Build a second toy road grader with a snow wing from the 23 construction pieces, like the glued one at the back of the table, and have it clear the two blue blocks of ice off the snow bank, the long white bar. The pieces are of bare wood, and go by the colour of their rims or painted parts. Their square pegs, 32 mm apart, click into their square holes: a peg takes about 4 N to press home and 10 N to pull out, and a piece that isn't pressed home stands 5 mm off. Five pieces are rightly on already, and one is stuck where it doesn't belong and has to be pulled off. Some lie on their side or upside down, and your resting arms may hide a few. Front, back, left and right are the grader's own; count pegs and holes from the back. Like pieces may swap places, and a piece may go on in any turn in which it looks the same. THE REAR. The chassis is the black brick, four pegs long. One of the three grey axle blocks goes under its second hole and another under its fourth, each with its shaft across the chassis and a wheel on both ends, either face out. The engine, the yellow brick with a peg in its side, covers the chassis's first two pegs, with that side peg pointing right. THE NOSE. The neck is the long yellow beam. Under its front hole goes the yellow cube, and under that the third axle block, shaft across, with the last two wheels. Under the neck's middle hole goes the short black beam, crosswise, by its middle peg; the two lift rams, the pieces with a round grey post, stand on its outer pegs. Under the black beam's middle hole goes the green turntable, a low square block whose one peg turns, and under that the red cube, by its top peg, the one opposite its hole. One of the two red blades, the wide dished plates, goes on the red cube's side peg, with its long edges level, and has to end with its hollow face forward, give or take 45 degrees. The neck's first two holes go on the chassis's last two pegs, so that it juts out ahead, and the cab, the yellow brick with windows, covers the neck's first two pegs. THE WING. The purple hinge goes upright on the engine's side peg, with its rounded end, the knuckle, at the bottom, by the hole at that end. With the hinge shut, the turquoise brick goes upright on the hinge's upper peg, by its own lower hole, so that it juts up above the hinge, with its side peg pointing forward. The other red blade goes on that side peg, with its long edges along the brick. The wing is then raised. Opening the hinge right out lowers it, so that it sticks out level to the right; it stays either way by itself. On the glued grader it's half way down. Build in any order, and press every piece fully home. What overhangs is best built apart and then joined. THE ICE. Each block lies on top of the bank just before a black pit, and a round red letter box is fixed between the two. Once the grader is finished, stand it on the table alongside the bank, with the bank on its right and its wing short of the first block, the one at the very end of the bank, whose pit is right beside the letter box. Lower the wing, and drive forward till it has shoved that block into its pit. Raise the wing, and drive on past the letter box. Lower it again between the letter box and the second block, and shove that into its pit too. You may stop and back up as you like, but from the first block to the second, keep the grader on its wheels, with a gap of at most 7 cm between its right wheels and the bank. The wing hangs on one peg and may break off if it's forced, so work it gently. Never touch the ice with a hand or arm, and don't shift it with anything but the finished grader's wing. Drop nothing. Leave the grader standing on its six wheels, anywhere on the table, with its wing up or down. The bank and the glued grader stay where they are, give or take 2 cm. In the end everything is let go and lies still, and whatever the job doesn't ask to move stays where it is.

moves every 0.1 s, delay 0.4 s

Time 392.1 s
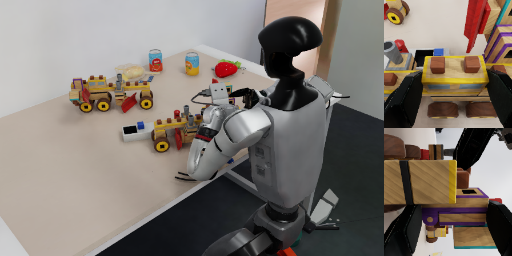C533 R529663536409500459499400501063e600647531 L517662526480543588597499523063e505665458

R498499505 L501506499
R498499505 L500506499
R498499505 L500506498
R498499505 L500506498
R498499505 L500506498
R499499504 L500506499
R499499504 L500505499
R499499504 L500506499
R499499504 L500506499
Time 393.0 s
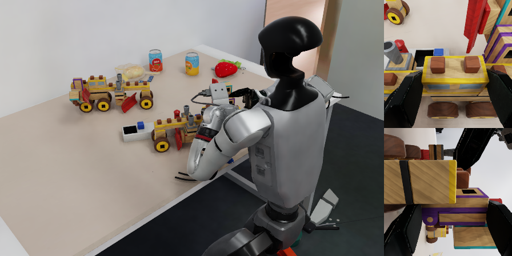C533 R529663536409500459499400500063e599647531 L517662526479543588597499523063e505665458

R499499503 L500505499
R499499502 L500505498
R499499502 L500505498
R500499502 L500505498
R500499502 L500505498
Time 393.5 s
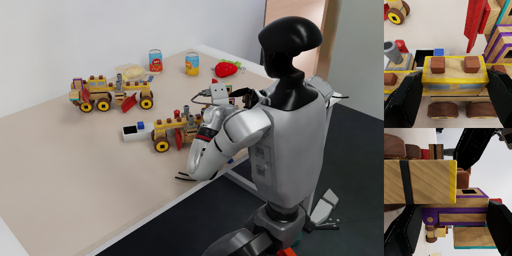C533 R529663536409501459499400500063e599647531 L517662526479543588597499524063e505665458

L501505498
R500499502 L501505498
L501505498
L501505498
R500500499499500500516 L500503499499501499490
R500500497499499500516 L500500500500501499490
R502501492497497499512
R503505489497495498500
R503505489497495497500
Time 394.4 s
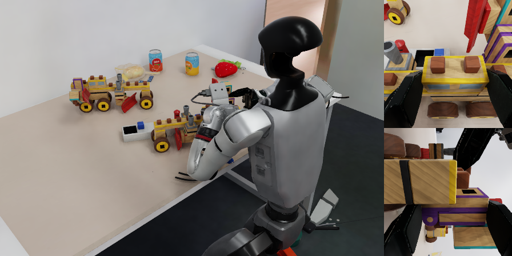C533 R528663537408500460500400499065e599647531 L517662526479543588597499524063e505665458

R503506489497495497500 L501502499
R503507489497496496500 L501502500
R503507490498496497500 L501502500
R503505491498496498500 L501502500
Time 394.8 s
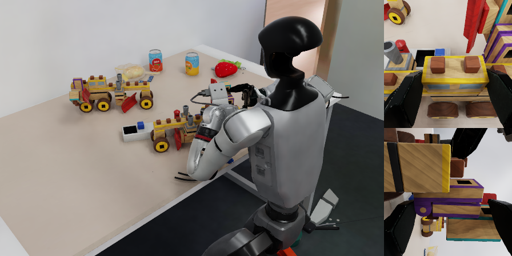C533 R528662538407498463503400498078e599647531 L516662526479543588597499524063e505665458

R502504494499497498500 L502501500
R501503496 L502501500
L502501500
L502501499
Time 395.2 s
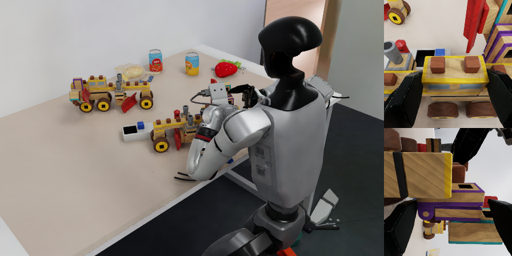C533 R528662537408499461501400499078e599647531 L516662526479543588597499524063e505665458

L502501500
L502501500
R513500506 L501502500
R526500511
